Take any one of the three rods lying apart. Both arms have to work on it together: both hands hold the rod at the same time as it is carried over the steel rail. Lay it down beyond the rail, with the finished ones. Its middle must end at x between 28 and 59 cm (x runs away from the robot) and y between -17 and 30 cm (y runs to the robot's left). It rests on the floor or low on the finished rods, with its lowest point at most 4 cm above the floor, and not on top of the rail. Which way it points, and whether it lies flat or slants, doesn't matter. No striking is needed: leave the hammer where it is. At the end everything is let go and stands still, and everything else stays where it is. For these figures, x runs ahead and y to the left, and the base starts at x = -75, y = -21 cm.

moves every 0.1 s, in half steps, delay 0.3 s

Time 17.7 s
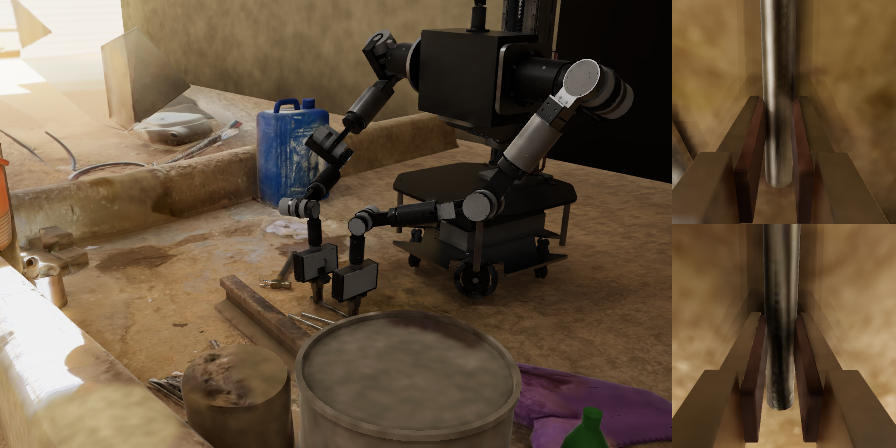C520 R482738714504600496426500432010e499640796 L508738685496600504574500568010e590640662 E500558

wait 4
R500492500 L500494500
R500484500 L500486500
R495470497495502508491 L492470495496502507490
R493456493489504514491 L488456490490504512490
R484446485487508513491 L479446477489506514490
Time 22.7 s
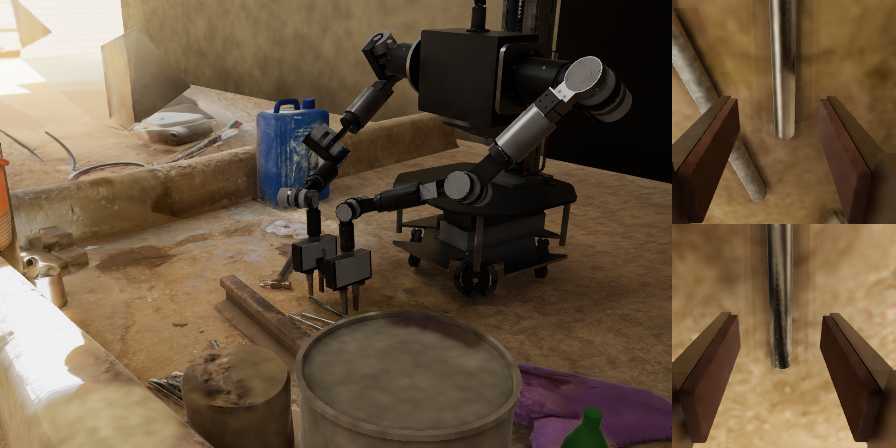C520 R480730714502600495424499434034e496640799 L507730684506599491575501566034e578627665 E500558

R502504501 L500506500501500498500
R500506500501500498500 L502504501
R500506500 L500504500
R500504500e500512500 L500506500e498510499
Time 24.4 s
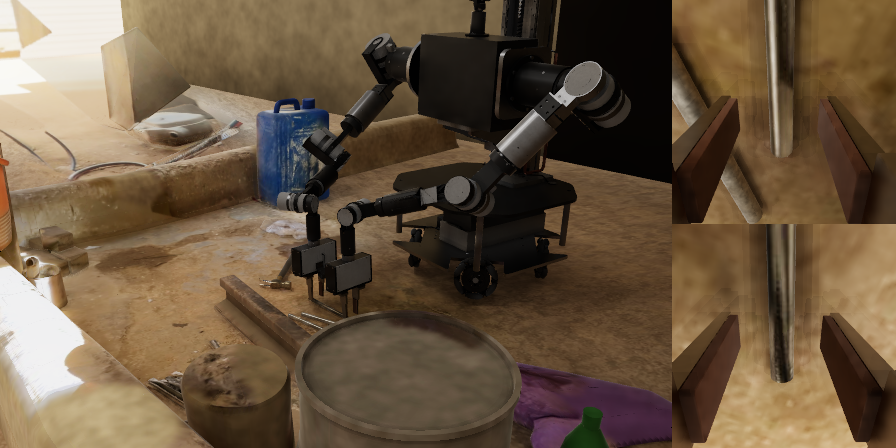C520 R480733714503600496425500434034e496643798 L507733684504600495575500566034e579631660 E500558

R500506500 L502508501505500503500
R500506500 L502506501505500503500e520524506
R500506500 L502508501e520524513
R500506500 L502508504503498502500
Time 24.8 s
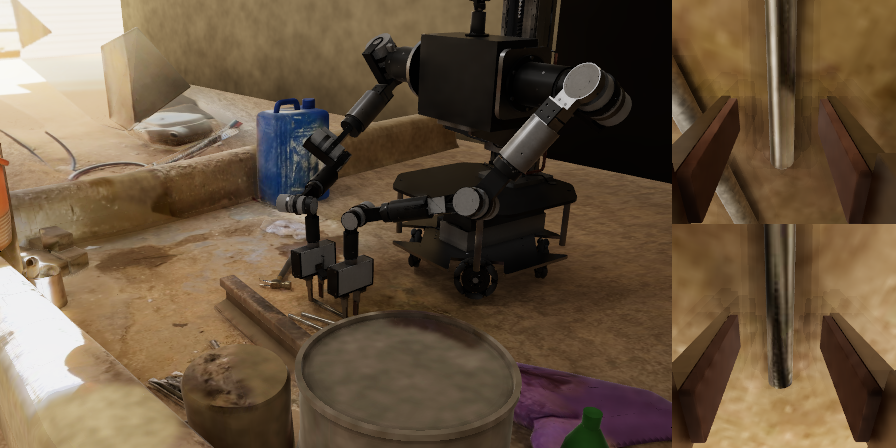C520 R480735714504600496425500434034e497643797 L506735684500600500575500566034e584637659 E500558

R500506500 L500506500
R500506500 L503506499502500501500
R500504500 L502504501
R500504500 L500506500502500501500
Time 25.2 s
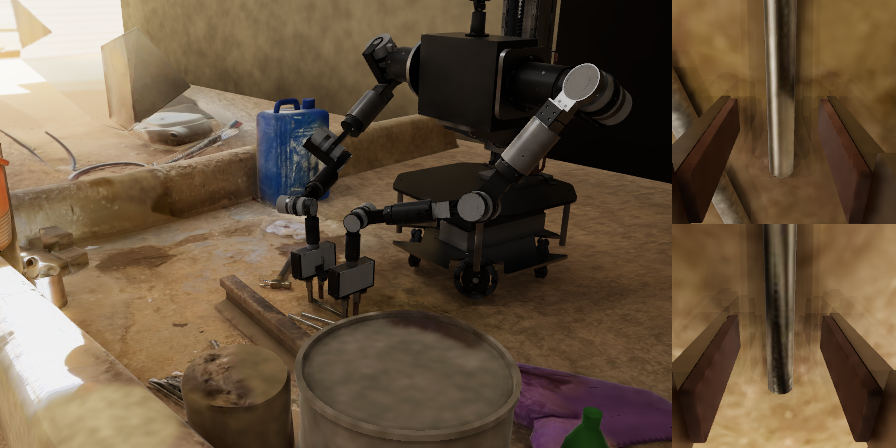C520 R480736714504600496425500434034e497643797 L506736684498600502575500566034e587640660 E500558

R500506500 L500506500e509510508
R500506500 L503506499e511512509
R500504500 L502506504502498501500
R500504500 L500506500
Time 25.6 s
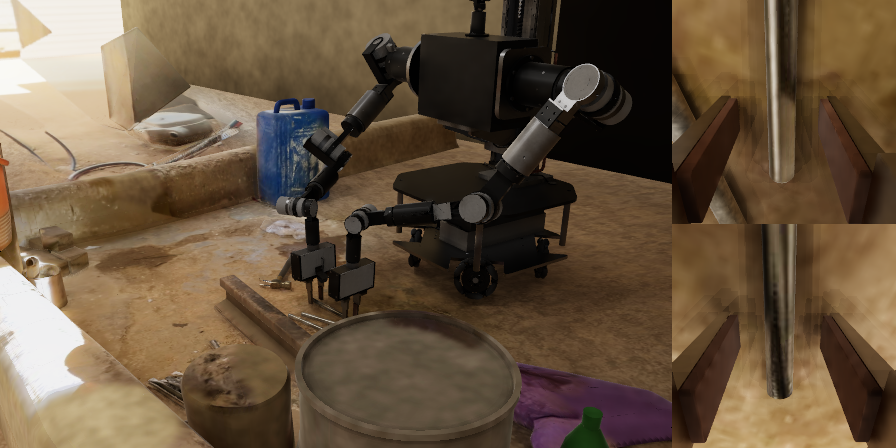C520 R480737714504600496425500434034e497643797 L506737684497600503575500566034e588641660 E500558

R500506500 L501506498
R503504499500498500466 L500504500500500500466
R503500499500498500466 L500502500500500500466
R500500500500500500488 L500502500500500500489
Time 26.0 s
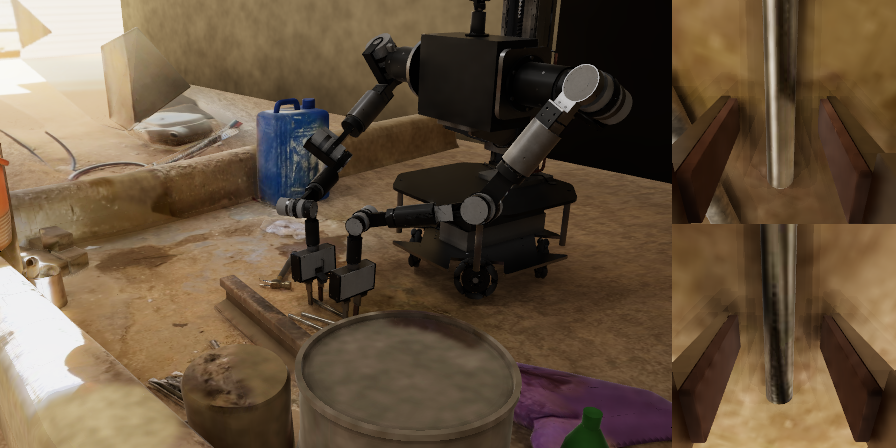C520 R480738714504600496425500434034e498643796 L506738684496600504574500567034e589642661 E500558

R500502500500500500491 L500502500500500500490
R500502500500500500491 L500500500500500500490
R500500500500500500491 L500500500500500500490
hold
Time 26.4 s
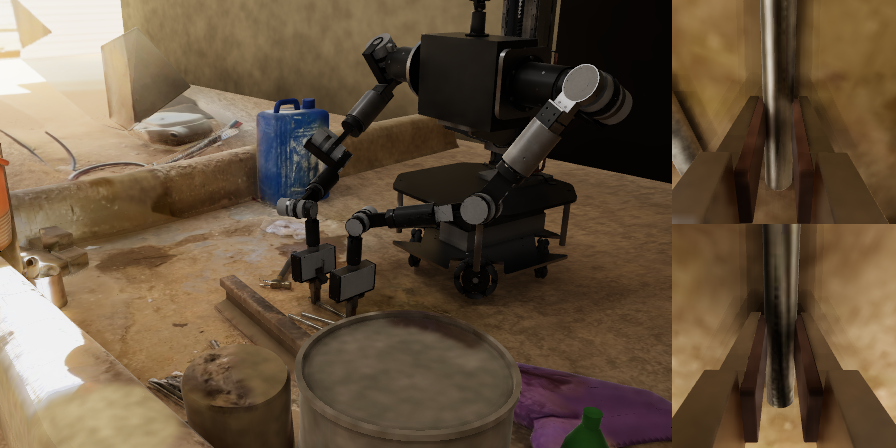C520 R480738714504600496425500433010e498643796 L506738684496600504574500567010e589642661 E500558

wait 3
R500496500 L500496500
R500492500 L500492500
R498482499497502505491 L498484499497502505490
R497476498492502509491 L495476497492502509490
R495470497491502511491 L494468491491502511490
R493462493491504511491 L490462489491504511490
R486456489491504511491 L482458484491504511490
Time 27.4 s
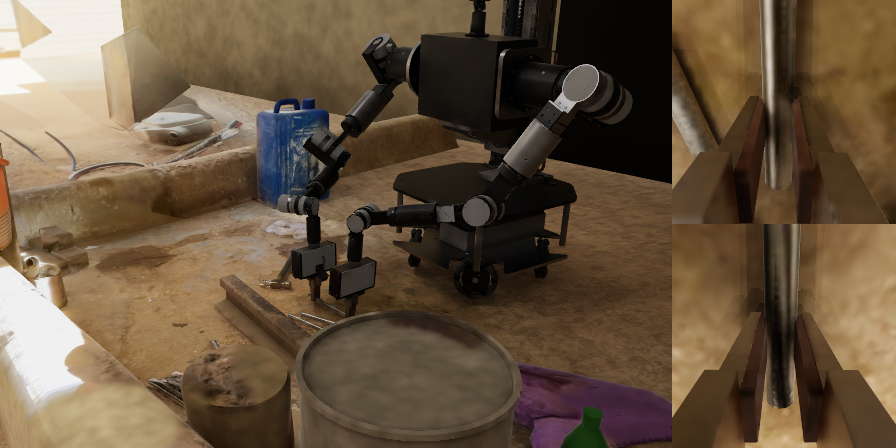C520 R480735714501600494425497434011e497644799 L506735684494600501575504566010e590643660 E500558

R482452484491506511491 L476452478491506511490e508508498
R479454477491506511491 L472454473492506512490e506506499
R477456476491506511491 L471458474492506512490
R476458475491506511491 L467458469491506511490
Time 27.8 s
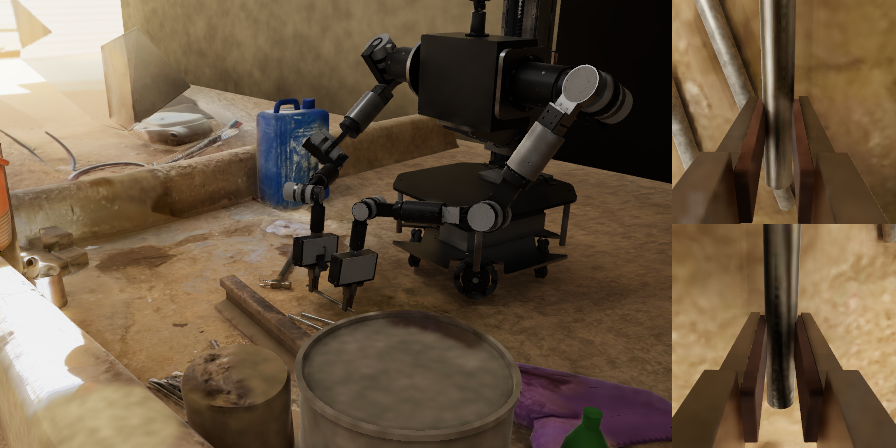C520 R477725711492599487423486437011e494646804 L503726680485599494576515563010e593646657 E500558

R474460474491506511491 L466460468491506511490
R471462472492506512491 L464462467492506512490
R470464469492506512491 L464462467492506512490
R474468471491506511491 L468468468492506512490e501500498
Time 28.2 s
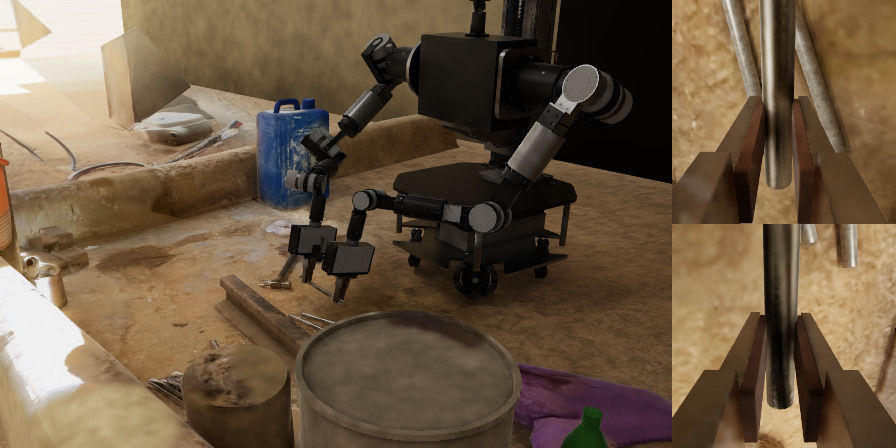C520 R472716706483597481422475442011e492645805 L496716674477597489577525558010e593645654 E500558

R476472475491504511491 L471472472492504512490e503504502
R481478481492502512491 L479482481493502510490
R485484486492502512491 L484486485492502512490
R494494491496500507491 L493494493496500507490
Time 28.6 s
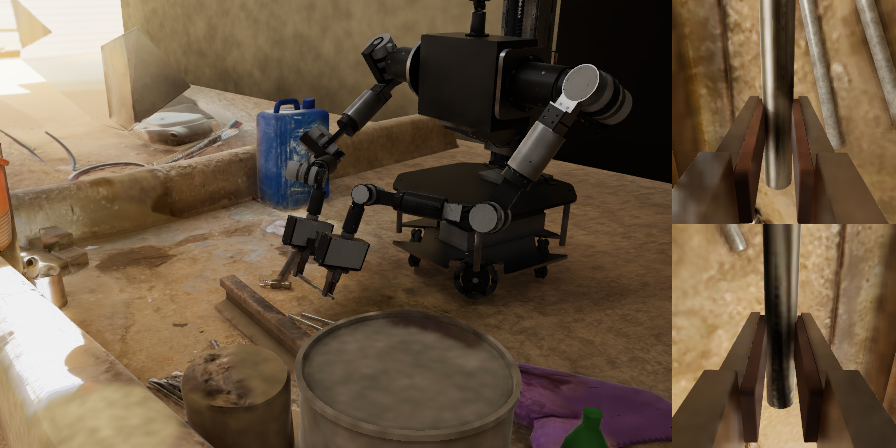C520 R466708700474594476422465447011e491643803 L489708667467593484577536553010e593645651 E500558

hold
hold
hold
hold
